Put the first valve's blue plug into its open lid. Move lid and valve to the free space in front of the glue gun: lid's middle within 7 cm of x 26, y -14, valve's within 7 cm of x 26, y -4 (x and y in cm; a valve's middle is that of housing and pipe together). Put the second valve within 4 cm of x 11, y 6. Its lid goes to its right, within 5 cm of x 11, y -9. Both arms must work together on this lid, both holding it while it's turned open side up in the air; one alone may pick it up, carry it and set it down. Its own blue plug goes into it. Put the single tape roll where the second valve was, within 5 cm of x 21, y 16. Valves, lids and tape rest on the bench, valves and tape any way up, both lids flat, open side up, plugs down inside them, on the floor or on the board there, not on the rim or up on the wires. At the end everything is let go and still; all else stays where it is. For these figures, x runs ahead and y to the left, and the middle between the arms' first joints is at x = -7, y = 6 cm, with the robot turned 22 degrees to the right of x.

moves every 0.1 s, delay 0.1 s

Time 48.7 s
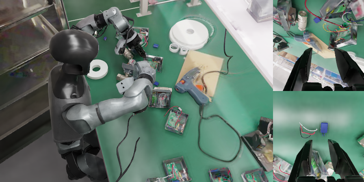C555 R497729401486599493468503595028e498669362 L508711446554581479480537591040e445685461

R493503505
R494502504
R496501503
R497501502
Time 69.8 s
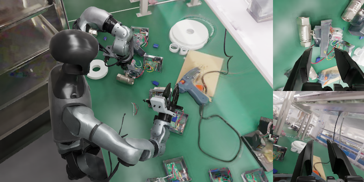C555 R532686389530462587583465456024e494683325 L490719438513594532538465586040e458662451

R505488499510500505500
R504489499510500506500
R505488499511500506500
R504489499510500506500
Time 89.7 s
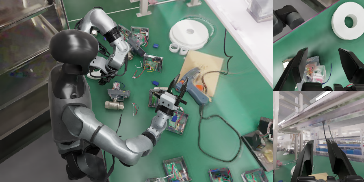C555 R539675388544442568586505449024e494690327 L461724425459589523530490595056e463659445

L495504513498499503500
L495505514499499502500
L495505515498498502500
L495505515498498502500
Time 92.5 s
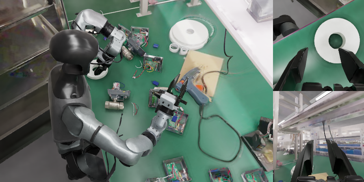C555 R539675388544442568586505449024e494690327 L453732443450586510521501598056e452669457

hold
hold
hold
L499504499
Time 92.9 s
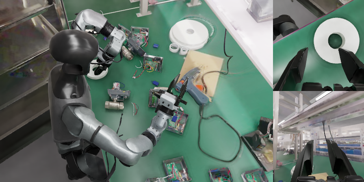C555 R539675388544442568586505449024e494690327 L453732443450586510521500598056e451670457

L496508499
L495510500
L496510499
L497509499
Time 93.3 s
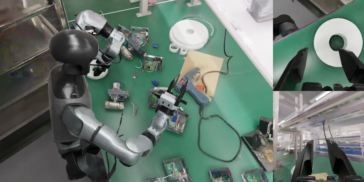C555 R539675388544442568586505449024e494690327 L452734443450586510520501598056e451671458

L498506499
L498505500
L497505500
L496506500
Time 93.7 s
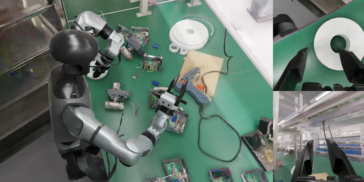C555 R539675388544442568586505449024e494690327 L451737443450586510521500598056e451673458

L497506499
L498505499
L498505500
L498504500
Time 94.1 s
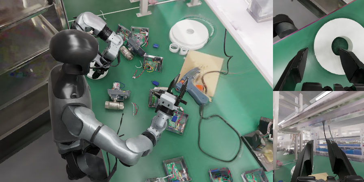C555 R539675388544442568586505449024e494690327 L450739443450586510521500598056e450674459

L498504500
L498503499
L497504499
L497504500
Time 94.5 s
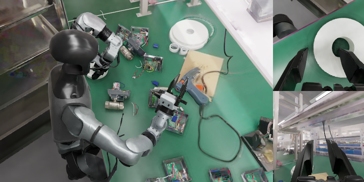C555 R539675388544442568586505449024e494690327 L449740443450586510521500598056e450675459

L498504500
L498503500
L498503500
L497504499
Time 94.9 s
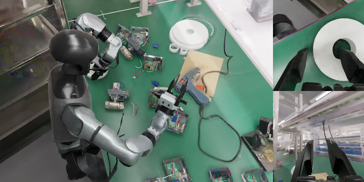C555 R539675388544442568586505449024e494690327 L448741444450586510521500598056e449676459

L497504499
L498503499
L499501500499500500460
L500500500499500500460
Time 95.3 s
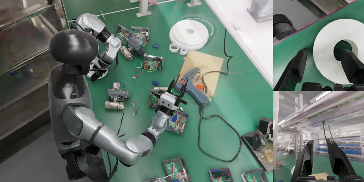C555 R539675388544442568586505449024e494690327 L448743444451586510521500598049e449677460

L499500500500500500460
L500500499500500500472
L499500499500500500472
L499500500500500501472
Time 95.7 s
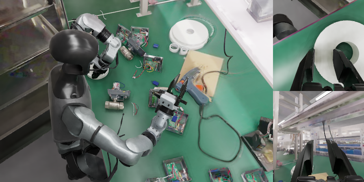C555 R539675388544442568586505449024e494690327 L448743443451586510521501598029e449676460

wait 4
L502495499500498500490
L506490498500497500490
L509486496499495500490
L509486495499495501490
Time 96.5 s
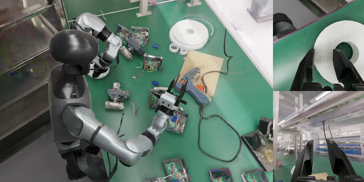C555 R539675388544442568586505449024e494690327 L449741444451587510519500598029e449675459

L507488495499495501490
L509493495499494501490
L512497494499493501490
L516499494499492500490
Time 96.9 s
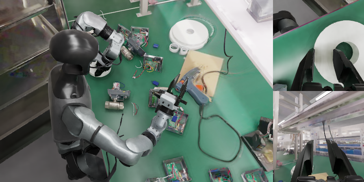C555 R539675388544442568586505449024e494690327 L452738443450586507514500599029e451673458

L518499493499491499490
L518500493499491499490
L517500493499492499490
L517500494499491499490
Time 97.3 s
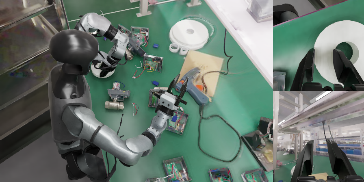C555 R539675388544442568586505449024e494690327 L458738441449586503506500600029e456673456

L517499494499491500490
L518499493499491500490
L518499493499491500490
L518500493499491499490
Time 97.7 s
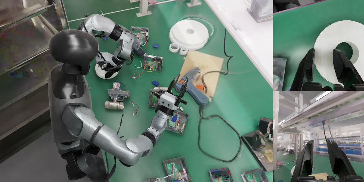C555 R539675388544442568586505449024e494690327 L463738440449586499497499600029e460674454

L517500494499491499490
L516499494499492499490
L515499494499492499490
L514499495499493499490e505506497
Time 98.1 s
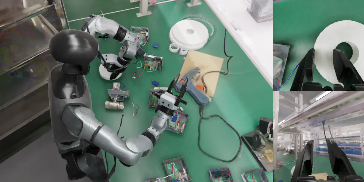C555 R539675388544442568586505449024e494690327 L468738438449586495489499599029e464675452

L514499495499493499490e504506498
L515498494499494499490
L515497495499495498490
L512498496499495499490
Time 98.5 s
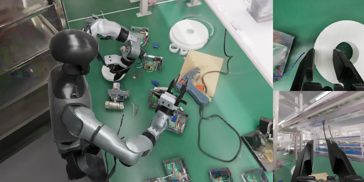C555 R539675388544442568586505449024e494690327 L472739436449586491482500598029e466676451

L510499498500495499490
L509499497500496499490
L508498498500496499490
L506498498499497499490
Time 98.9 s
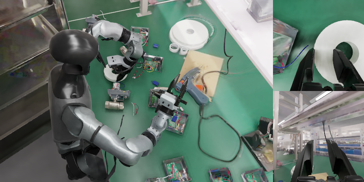C555 R539675388544442568586505449024e494690327 L475739436450586489478499598029e468677449

L506498498499497499490
L507499498
L507499498500497499490
L507498498500497499490
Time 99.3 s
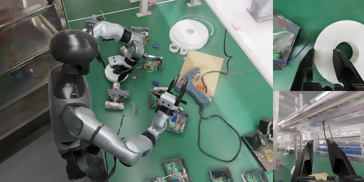C555 R539675388544442568586505449024e494690327 L476739435450586488476500597029e468677448

L507498498500497499490
L508498498500497499490
L507498498500497499490
L507498498499497499490e499503501
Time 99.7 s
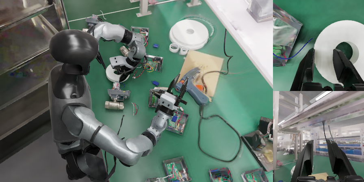C555 R539675388544442568586505449024e494690327 L478739435450586487473499596029e469678448

L507499498499497499490e499503501
L509498497499496498490
L509497498500497497490
L508497498500497498490
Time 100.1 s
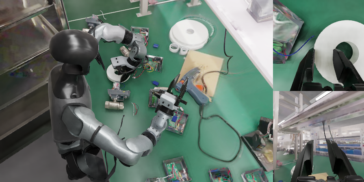C555 R539675388544442568586505449024e494690327 L479739435450585486471499596029e470679448

L506498498
L506498498
L504498500
L503498500
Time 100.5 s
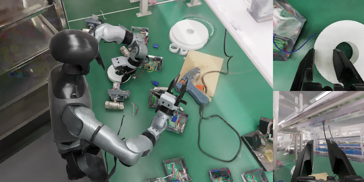C555 R539675388544442568586505449024e494690327 L480739434451586485470499595029e470680447

L503498500
L502498499
L502498499
L502498499
L503498500
L503498501
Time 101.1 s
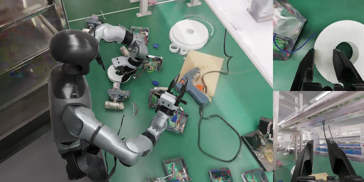C555 R539675388544442568586505449024e494690327 L480739434450586485470499595029e470680447

L503498501
L503498500
L503498500
L503498500
L503500499
L503502499
L503503500
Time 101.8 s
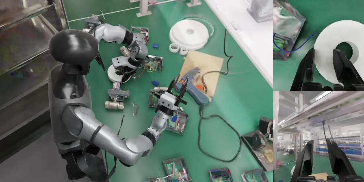C555 R539675388544442568586505449024e494690327 L480739434450585485470499595029e470680447

L504503500
L504502500
L504502500
L504501500
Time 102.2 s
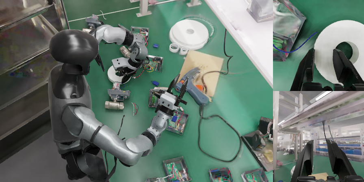C555 R539675388544442568586505449024e494690327 L480741434450585484469499595029e470681447

L503502500
L503502500
L503503501
L504502501
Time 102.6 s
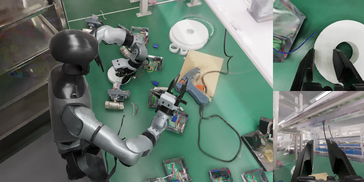C555 R539675388544442568586505449024e494690327 L480742434450585484469500595029e471682447

L504502501
L504503500
L504502500501499498523
L504502500501499498523
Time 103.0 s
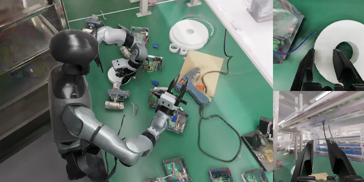C555 R539675388544442568586505449024e494690327 L480743434450585484470500596030e471683447

L504501500500499499518
L503499501
L503499501
L502499501
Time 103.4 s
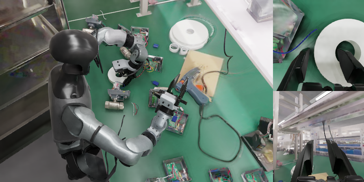C555 R539675388544442568586505449024e494690327 L480744434451586485470500596050e471684446

L502499500
L502499500
L502499501
L502499501
L502499501
L502499500
L502499500
L502499501
L502499501
L502499501
L502499500
L502499500
L502499500
L502499500
L502493500
L503487500
L502482500
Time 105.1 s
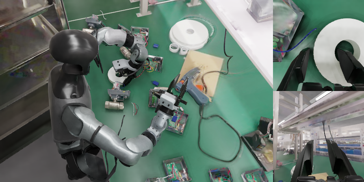C555 R539675388544442568586505449024e494690327 L481743434451586485470500595050e471683446

L502481499
L501481499500499499500
L501483498
L500484500503494497492
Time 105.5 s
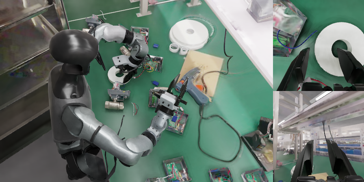C555 R539675388544442568586505449024e494690327 L481737434452586485469499595050e470678447

L500484501506490495492
L500487502507490495500
L498492503509488495500
L498494503510486494500
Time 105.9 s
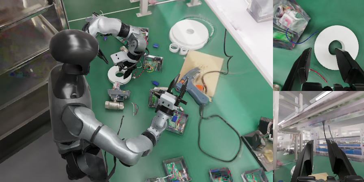C555 R539675388544442568586505449024e494690327 L482731435459590485459496591043e465671449

L499494504512483492500e474485512
L498496504513483492500e474490512
L500494503513483491500
L501493503514484490500
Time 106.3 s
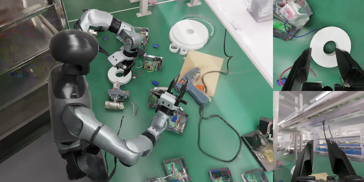C555 R539675388544442568586505449024e494690327 L481729437470595489439489579043e457665453

L500494504513483491500
L499495504513483491500
L499495504513483491500e483500506
L499495504513483491500e485503506
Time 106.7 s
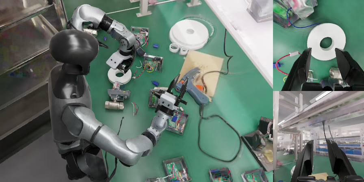C555 R539675388544442568586505449024e494690327 L481727438481598499423486562043e450662454

L501493504513483490500
L503491505513483490500
L504492506512481490500
L505493506510480491500
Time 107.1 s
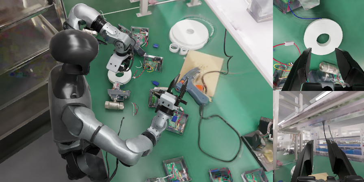C555 R539675388544442568586505449024e494690327 L481725440490599510410486542043e446662456

L507494506507479491500
L508493506505479491500
L511494507502479492500
L513494507500479492500
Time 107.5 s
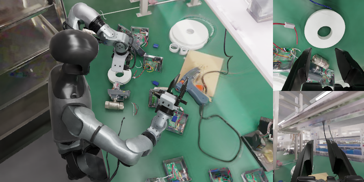C555 R539675388544442568586505449024e494690327 L482723443495598517402491519043e446660455

L515494508497479492500e503505502
L516495508496479492500e503507503
L513496506497486494500
L515494505496486494500
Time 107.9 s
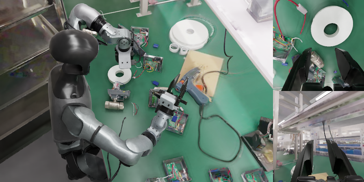C555 R539675388544442568586505449024e494690327 L486723446498599514400499491043e447662455

L516495506495485494500
L514496505496487495500
L514496505496487494500
L516496505495485493500
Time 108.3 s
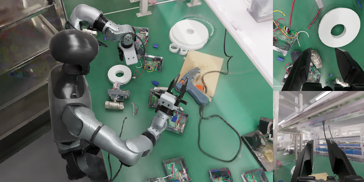C555 R539675388544442568586505449024e494690327 L489722449500600509404503474043e448663455

L514496504495487494500
L514495505495486494500
L516495506495485494500
L514495505496488495500
